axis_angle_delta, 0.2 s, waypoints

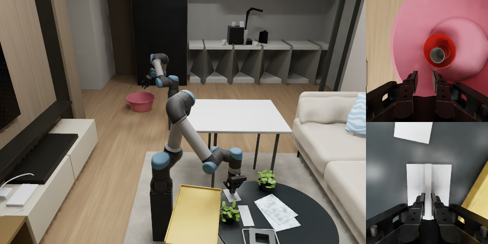R 459 -935 -560, 0 0 -100, -97 -25 0, 9. L -468 1482 -734, -49 -17 -86, 82 25 -52, 26. Camera 172 -2320 619, -2 89 -45, 100 2 0

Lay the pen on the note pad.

right position: -0.1 0.1 -0.7; rotation: 0.45 0.88 0.14 0.4; gripper: 0.0
left gripper: 2.6
